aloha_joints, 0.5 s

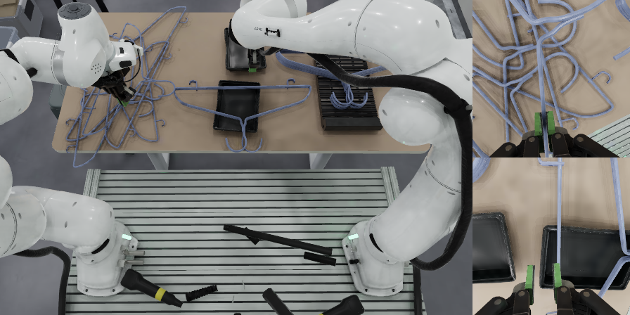R joints 34 14 3 -104 0 118 126, 502 -38 122, 0 1 -100, -100 -2 0, 19. L joints -11 -21 3 -151 3 130 18, 394 360 83, 0 0 -100, -46 -89 0, 4. Camera -192 7 945, 42 0 -91, 0 -100 0
[-0.193, -0.372, 0.051, -2.640, 0.049, 2.266, 0.307, 0.05, 0.594, 0.240, 0.049, -1.820, 0.006, 2.067, 2.204, 0.24]

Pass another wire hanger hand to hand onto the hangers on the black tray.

[-0.275, -0.408, 0.080, -2.659, 0.063, 2.259, 0.605, 0.00, 0.647, 0.391, 0.060, -1.559, -0.022, 1.944, 2.276, 0.24]
